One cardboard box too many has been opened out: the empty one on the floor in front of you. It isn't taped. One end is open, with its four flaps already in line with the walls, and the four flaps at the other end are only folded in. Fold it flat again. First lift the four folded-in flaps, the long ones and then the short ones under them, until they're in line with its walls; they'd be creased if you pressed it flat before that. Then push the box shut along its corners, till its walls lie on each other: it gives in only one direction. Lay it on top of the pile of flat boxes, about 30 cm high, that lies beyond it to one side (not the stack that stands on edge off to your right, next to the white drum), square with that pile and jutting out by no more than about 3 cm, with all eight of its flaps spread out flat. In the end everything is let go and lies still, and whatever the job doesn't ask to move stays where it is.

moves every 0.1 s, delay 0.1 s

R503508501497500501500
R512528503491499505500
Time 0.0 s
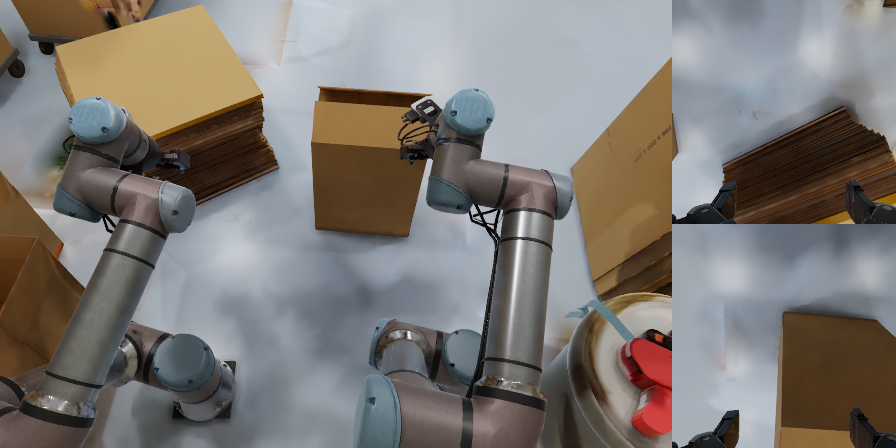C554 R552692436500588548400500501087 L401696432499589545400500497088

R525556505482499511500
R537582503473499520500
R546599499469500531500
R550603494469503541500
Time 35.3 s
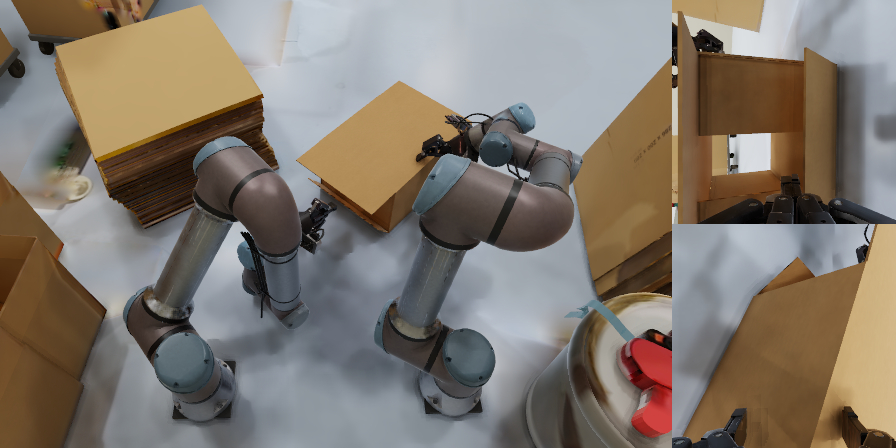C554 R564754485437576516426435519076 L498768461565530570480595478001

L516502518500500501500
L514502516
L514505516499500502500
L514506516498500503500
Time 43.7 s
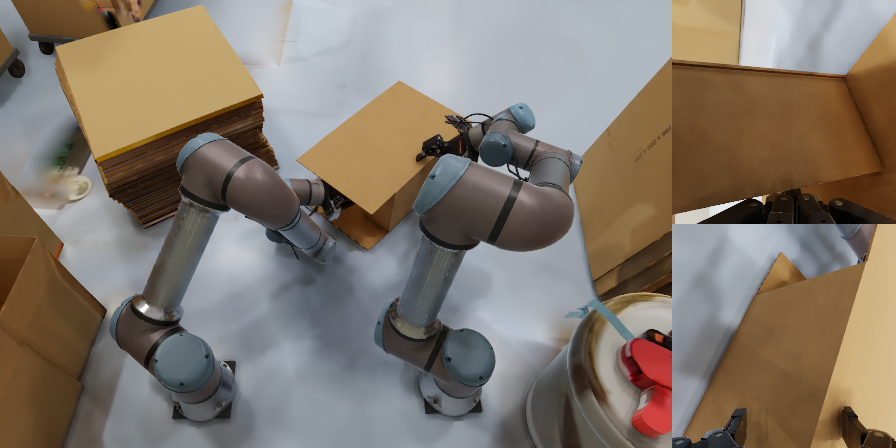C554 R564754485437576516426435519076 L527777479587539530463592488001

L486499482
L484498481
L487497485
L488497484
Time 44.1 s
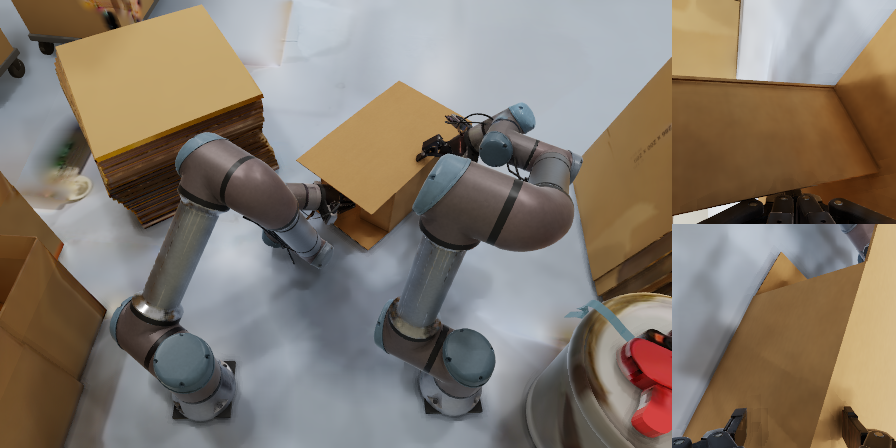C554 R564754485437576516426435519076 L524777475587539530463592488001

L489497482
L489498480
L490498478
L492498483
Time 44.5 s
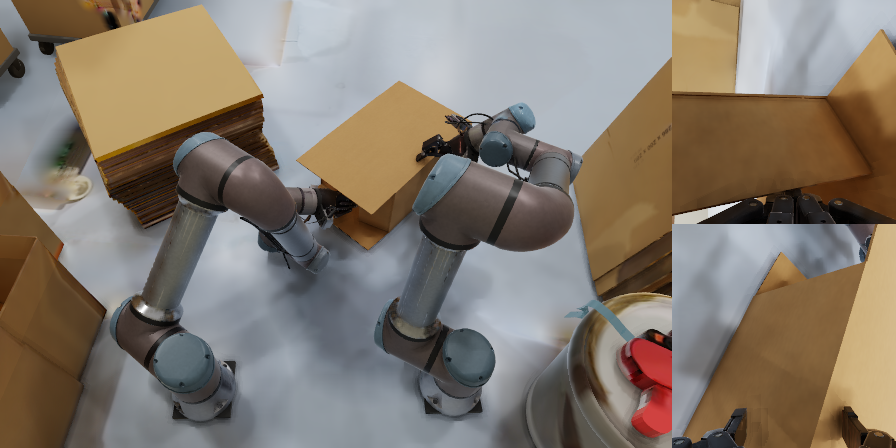C554 R564754485437576516426435519076 L522777471587539530463592488001

L494498482
L495498481
L496498478
L496497476
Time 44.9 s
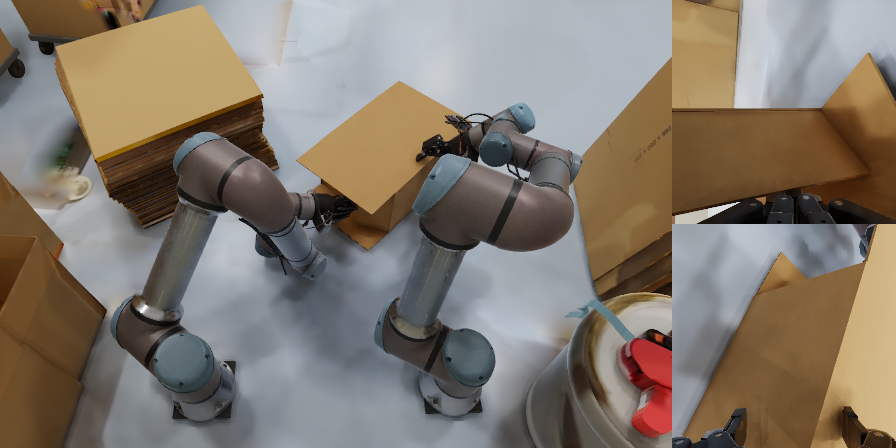C554 R564754485437576516426435519076 L521777467587539530463592488001

L496497478
L498497477
L499498477
L501498476
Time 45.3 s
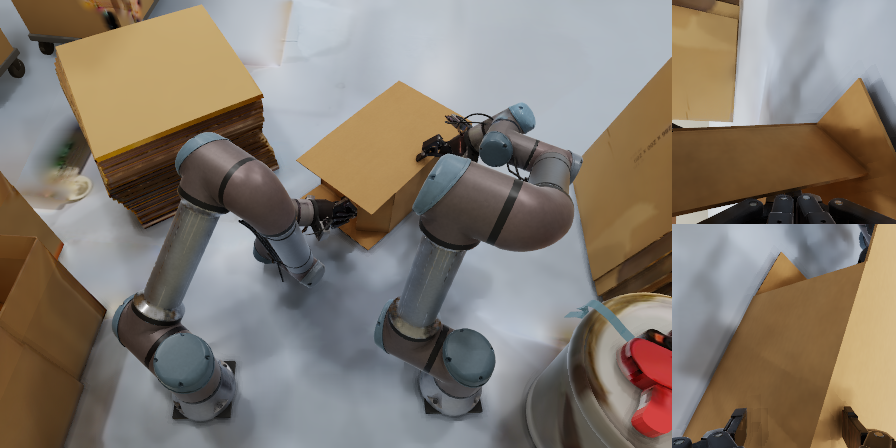C554 R564754485437576516426435519076 L520777461587539530463592488001

L502498476
L502498477
L504498477
L506498477
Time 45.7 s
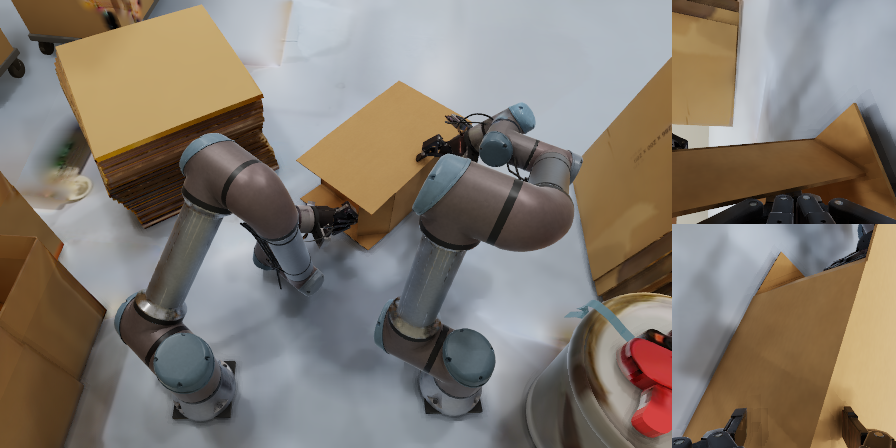C554 R564754485437576516426435519076 L521777456587539530463592488001

L507498477
L508497477
L506497481
L508497482
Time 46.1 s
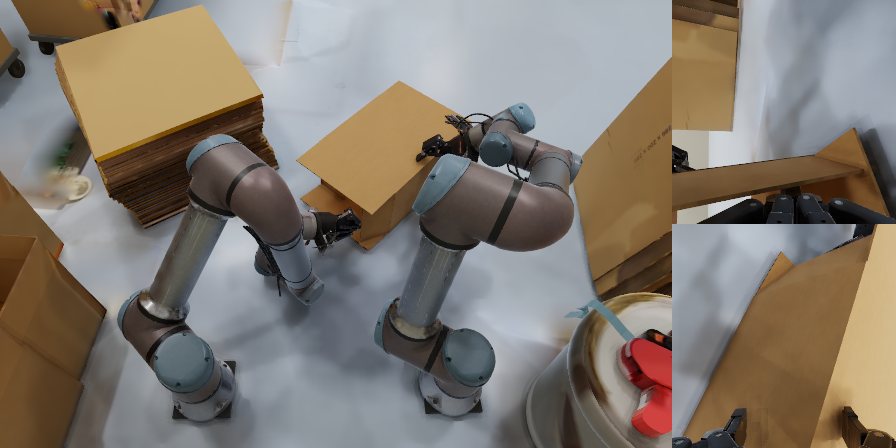C554 R564754485437576516426435519076 L523777450587539530463592488001

L510498483
L512498482
L512498483
L509498487
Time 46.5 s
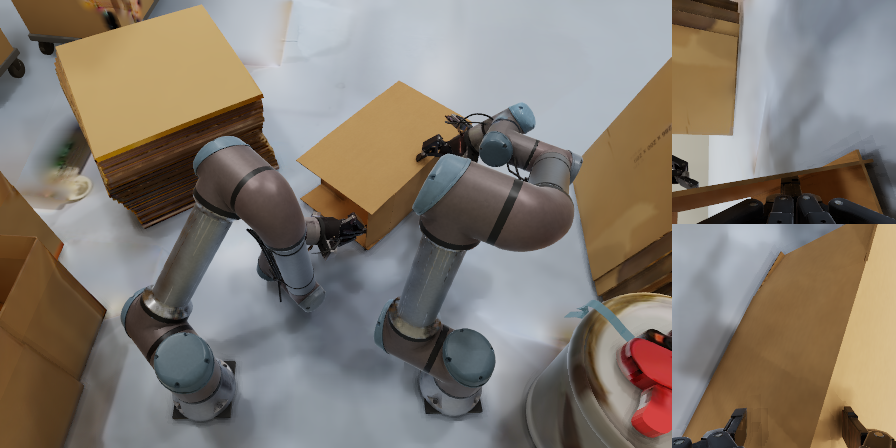C554 R564754485437576516426435519076 L525777446587539530463592488001

L506498491
L503498495
L501498497
L496498504500495500500
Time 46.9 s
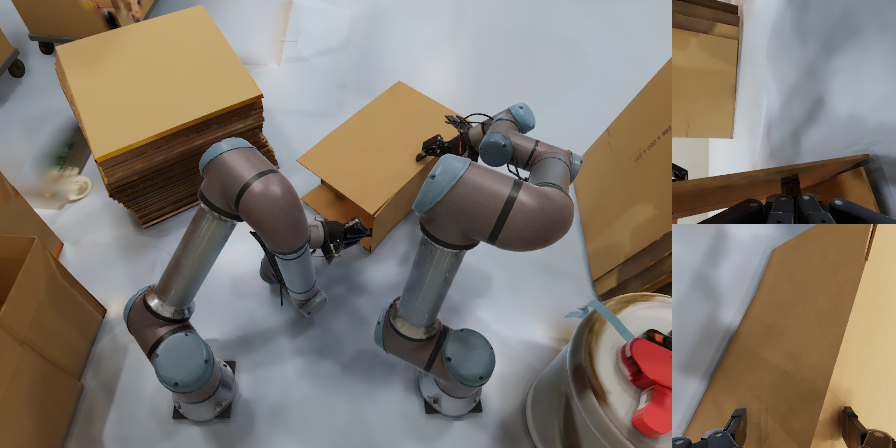C554 R564754485437576516426435519076 L527777444587539530463592488001

L491498509500491500500
L487498514500486500500
L487499515500486499500
L486499516500485499500
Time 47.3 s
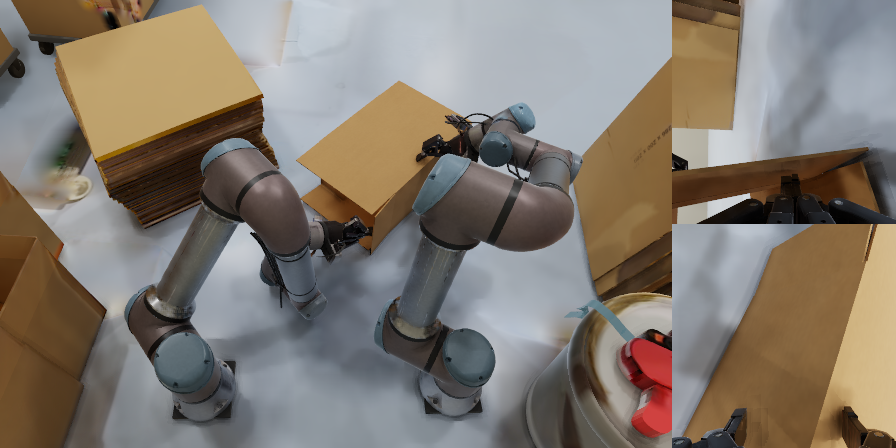C554 R564754485437576516426435519076 L526777445585539535464592485001

L485499518500484499500
L484501519500483500500
L486501517500484500500
L486501517500484500500
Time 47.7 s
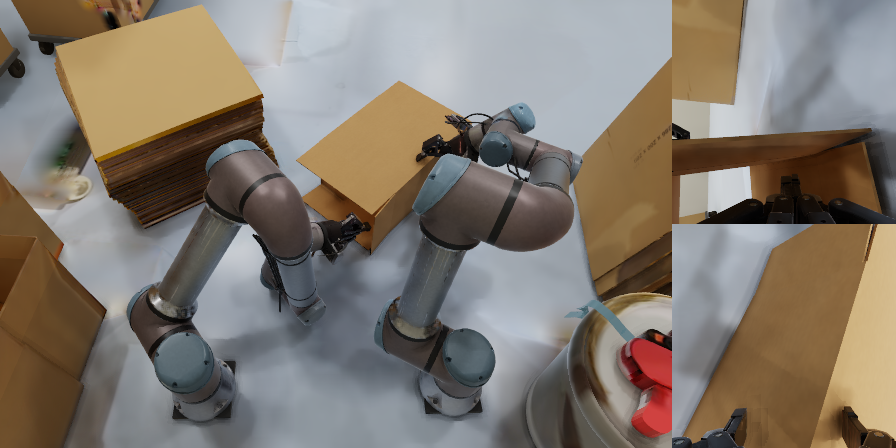C554 R564754485437576516426435519076 L523777450580539546467592481001

L486501518500483500500
L485500519500482500500
L487500517500484500500
L487500519500484500500
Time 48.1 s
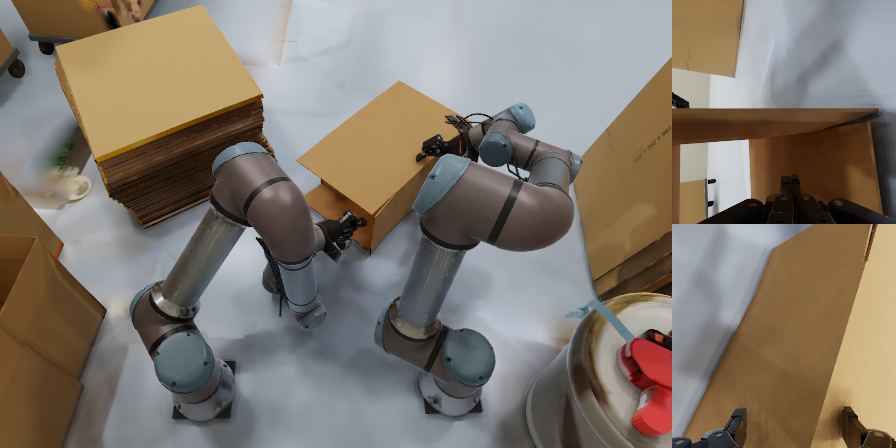C554 R564754485437576516426435519076 L520777454573539557470592476001

L488500520500484500500
L488500521500483500500
L489500520500484500500
L490499521500484500500
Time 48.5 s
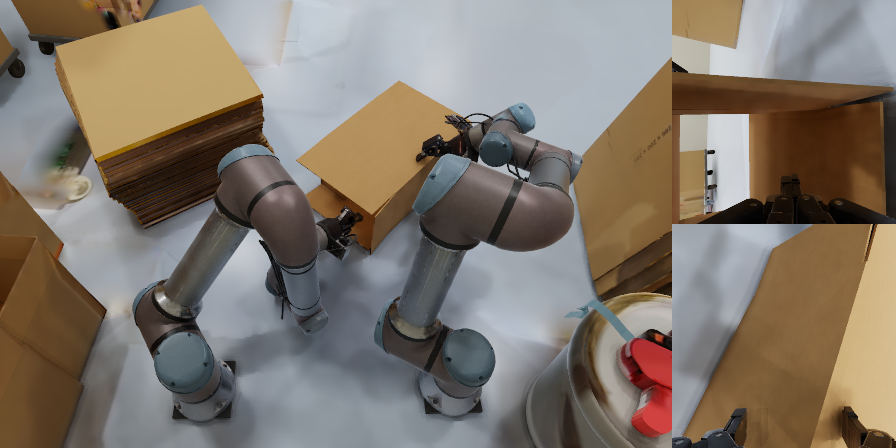C554 R564754485437576516426435519076 L517777459564539566473592472001

L490499522500484500500
L490499523500483500500
L491498522500484500500
L491498522500484500500
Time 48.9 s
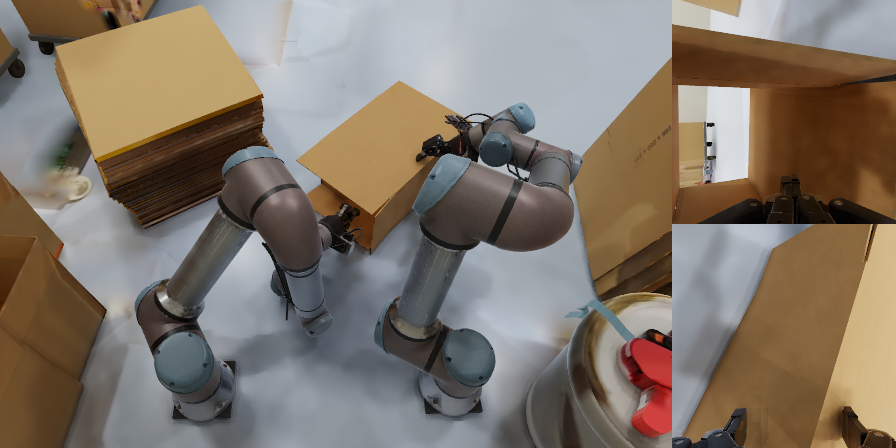C554 R564754485437576516426435519076 L515777464555539574477592469001

L490498522500483500500
L490498523500483500500
L491498522500484500500
L492498523500485500500
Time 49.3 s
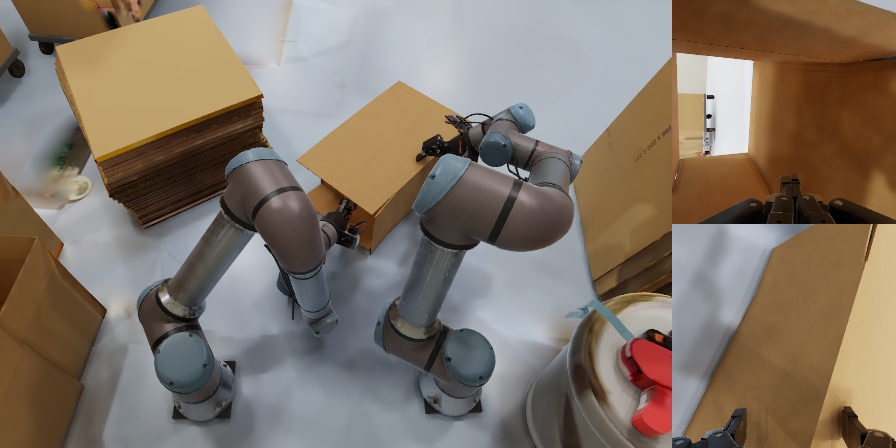C554 R564754485437576516426435519076 L512777469544539581481592466001

L494498523500487500500
L495498524500488500500
L496499525500488500500
L496499525500488500500
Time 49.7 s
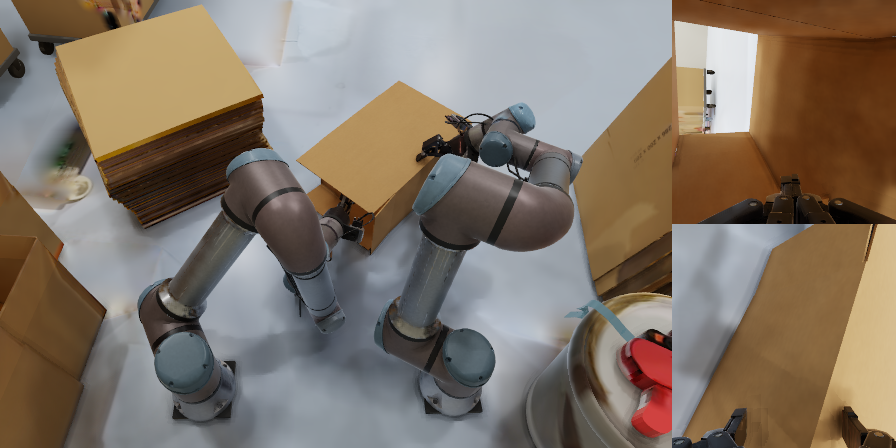C554 R564754485437576516426435519076 L511777474534539585485592464001

L495499521500490500500
L498500520500493500500
L500500521500496500500
L502501522
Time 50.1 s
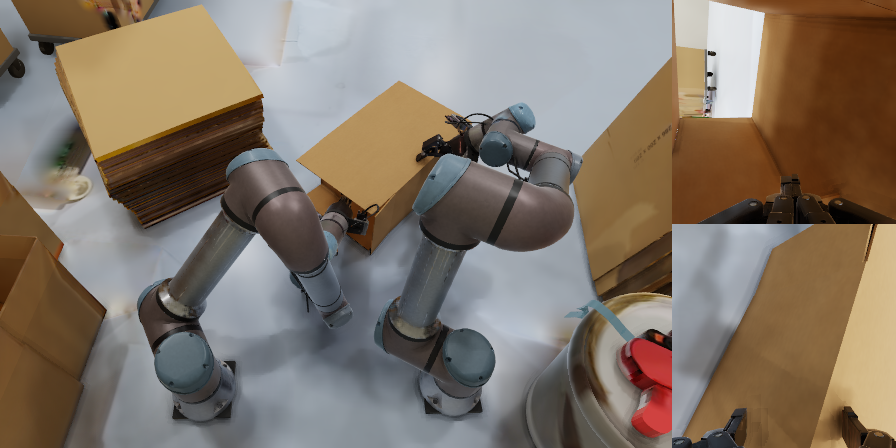C554 R564754485437576516426435519076 L511776479527539588489592463001

L503501524
L504501524
L505501524
L505501525
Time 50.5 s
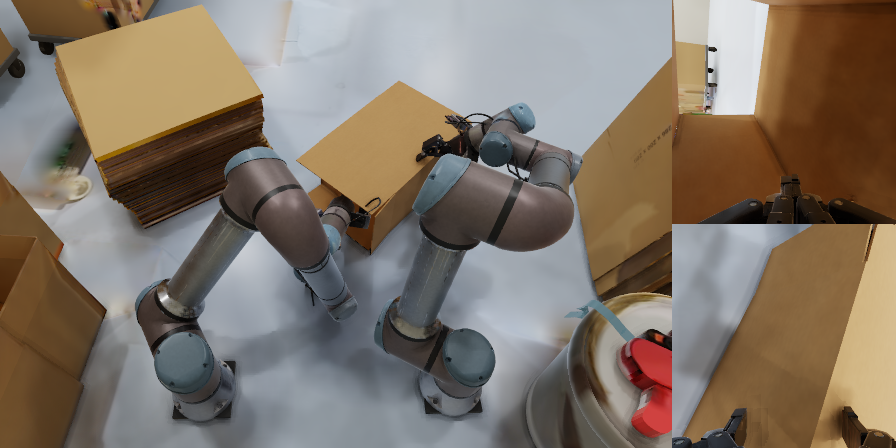C554 R564754485437576516426435519076 L512776485526539588489592463001

L505501523
L503501517
L501501512
L500501507
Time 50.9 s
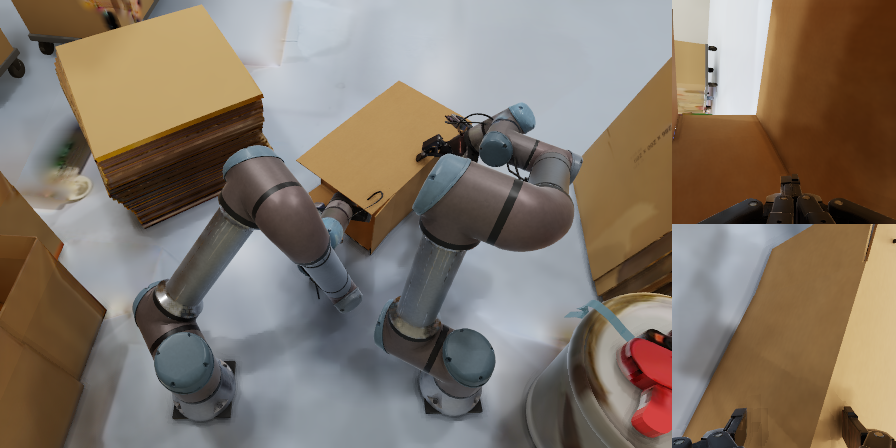C554 R564754485437576516426435519076 L514776490526539588489592463001

L499501504
L494501498
L489501493
L485501489
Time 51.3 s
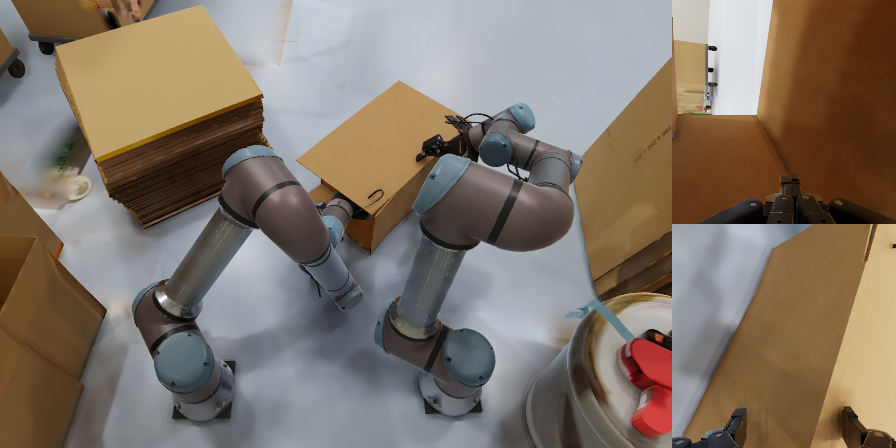C554 R564754485437576516426435519076 L514776491526539588489592463001

L482499486
L482498484
L485498486
L484498487
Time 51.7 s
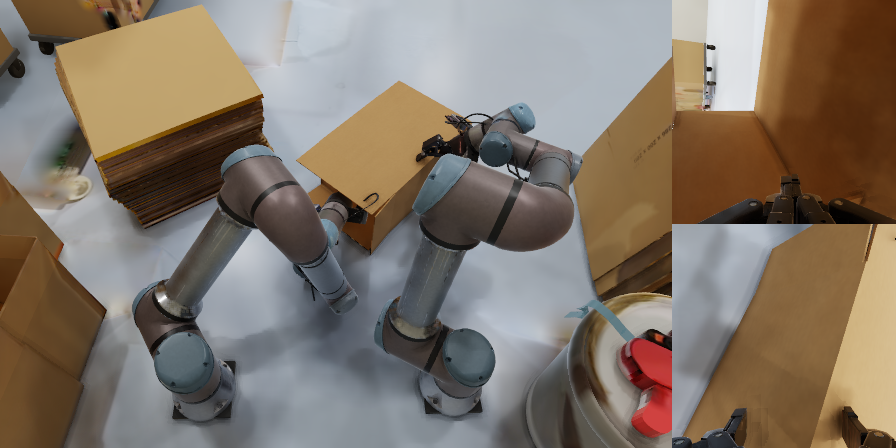C554 R564754485437576516426435519076 L510777488526539588489592462001

L482498488
L480498489
L479498489
L483499492
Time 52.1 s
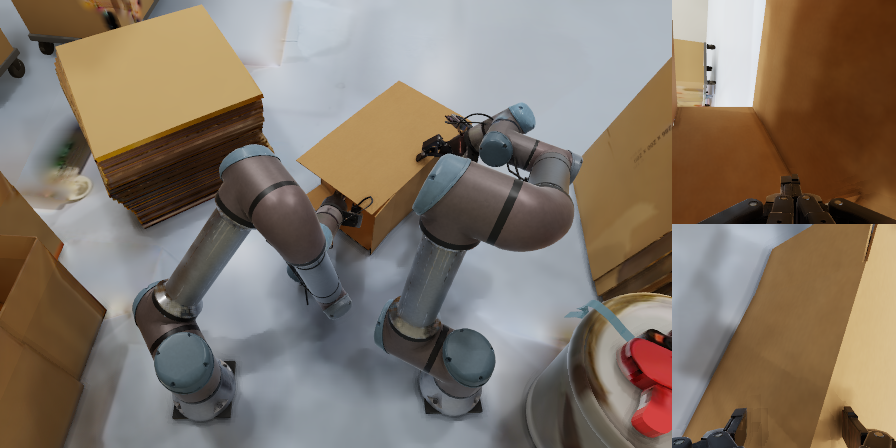C554 R564754485437576516426435519076 L506777485526539588489592462001

L481499493
L480499495
L478499495
L476498495
